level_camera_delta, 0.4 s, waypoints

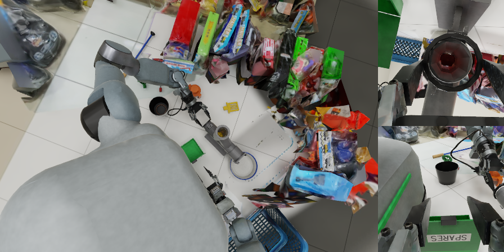R 57 940 -59, -54 31 79, 82 0 57, 44. L 94 1077 202, 58 40 -71, 69 21 69, 68. Camera 1191, 0 99 16, 100 0 0

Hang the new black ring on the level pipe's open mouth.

R500500500500500500501 L507501490499500500459
